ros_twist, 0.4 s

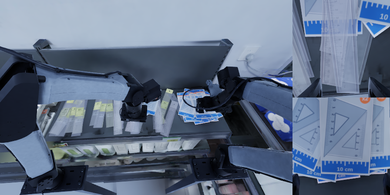R 237 -329 82, 32 0 -95, -1 -100 0, 94. L 210 19 67, 19 3 -98, -12 -99 -5, 54. Camera -89 -1 573, 64 -6 -77, -6 -100 3

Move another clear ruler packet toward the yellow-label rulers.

right_twist: {linear: {x: 0.000, y: 0.000, z: 0.000}, angular: {x: 0.00, y: 0.00, z: 0.00}}
right_gripper: {position: 0.094}
left_twist: {linear: {x: 0.000, y: 0.000, z: -0.046}, angular: {x: 0.00, y: 0.00, z: 0.08}}
left_gripper: {position: 0.054}
